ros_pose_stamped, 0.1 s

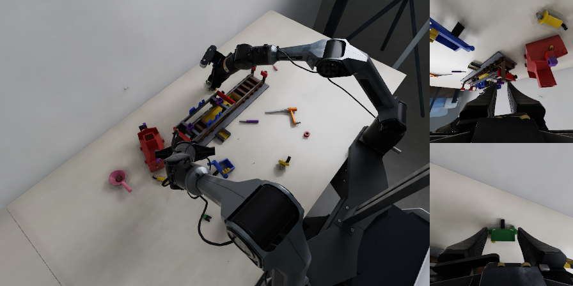R 595 -155 63, 61 -4 -79, 21 -95 21, 61. L 427 162 118, 48 -52 -71, 73 69 -1, 22. Camera 103 413 797, 34 -40 -85, -76 -65 0
right_pose: {position: {x: 0.5953, y: -0.1548, z: 0.0628}, orientation: {x: 0.937, y: 0.136, z: 0.315, w: 0.066}}
right_gripper: {position: 0.0615}
left_pose: {position: {x: 0.4265, y: 0.1617, z: 0.1185}, orientation: {x: 0.364, y: 0.850, z: -0.155, w: 0.347}}
left_gripper: {position: 0.0219}

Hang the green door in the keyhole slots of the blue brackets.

right_pose: {position: {x: 0.5930, y: -0.1564, z: 0.0622}, orientation: {x: 0.938, y: 0.142, z: 0.309, w: 0.071}}
right_gripper: {position: 0.0616}
left_pose: {position: {x: 0.4266, y: 0.1618, z: 0.1185}, orientation: {x: 0.363, y: 0.850, z: -0.155, w: 0.347}}
left_gripper: {position: 0.0223}
